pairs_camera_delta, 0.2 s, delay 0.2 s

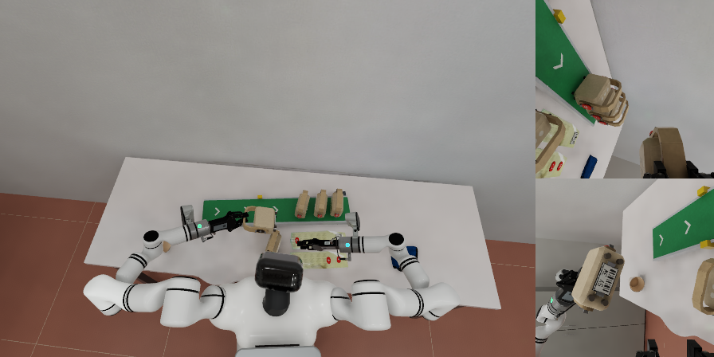R 130 248 1164, -92 10 38, 38 45 81, 35. L -86 146 1160, 89 -20 40, 13 -74 -66, 22. Camera 1398, -2 -49 -87

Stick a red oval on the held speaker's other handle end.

R: position x=+34 y=+22 z=+24 rotation rx=-0.2 ry=+12.0 rz=-7.5 grip=+1 | L: position x=+8 y=-27 z=+4 rotation rx=-14.7 ry=-9.9 rz=+4.3 grip=-22
